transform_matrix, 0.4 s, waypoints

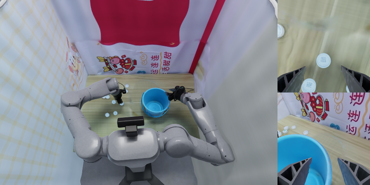R 416 -268 219, 68 50 -54, 53 -84 -12, 39. L 447 103 70, 3 -14 -99, -98 -22 0, 55. Camera -157 -27 1248, 49 -2 -87, -8 -100 -2
right matrix: 0.511 0.529 0.678 0.416 0.202 -0.840 0.503 -0.268 0.836 -0.120 -0.536 0.219; gripper: 0.039
left matrix: 0.219 -0.975 0.029 0.447 -0.965 -0.221 -0.142 0.103 0.145 0.003 -0.989 0.070; gripper: 0.055

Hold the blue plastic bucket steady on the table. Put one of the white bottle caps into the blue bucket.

right matrix: 0.513 0.529 0.676 0.418 0.202 -0.840 0.504 -0.265 0.834 -0.122 -0.538 0.210
left matrix: 0.213 -0.976 0.035 0.448 -0.966 -0.216 -0.143 0.103 0.147 -0.003 -0.989 0.060
